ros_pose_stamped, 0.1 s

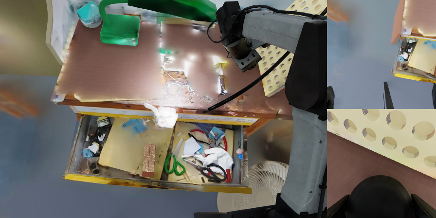R 491 -394 37, 19 -65 -74, -96 -28 1, 58. L 272 354 308, 47 -1 -88, -1 -100 1, 98. Camera 67 -9 545, 45 -12 -89, -13 -99 7
right_pose: {position: {x: 0.4914, y: -0.3938, z: 0.0366}, orientation: {x: 0.747, y: -0.557, z: 0.289, w: 0.221}}
right_gripper: {position: 0.0584}
left_pose: {position: {x: 0.2719, y: 0.3537, z: 0.3076}, orientation: {x: 0.970, y: -0.002, z: 0.241, w: 0.006}}
left_gripper: {position: 0.0982}

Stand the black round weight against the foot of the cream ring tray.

right_pose: {position: {x: 0.4919, y: -0.3985, z: 0.0416}, orientation: {x: 0.741, y: -0.556, z: 0.298, w: 0.231}}
right_gripper: {position: 0.0180}
left_pose: {position: {x: 0.2719, y: 0.3537, z: 0.3077}, orientation: {x: 0.970, y: -0.002, z: 0.242, w: 0.006}}
